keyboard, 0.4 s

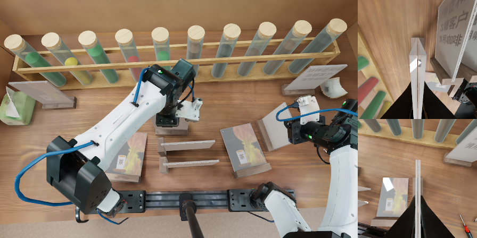R 357 616 183, -13 86 50, 97 1 24, 6. L -33 628 204, 0 100 0, -2 0 -100, 6. Camera 786, 0 95 31, 100 0 0

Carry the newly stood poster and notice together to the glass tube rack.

R> r22 w1 x6 L> d1 r9 w1 x6
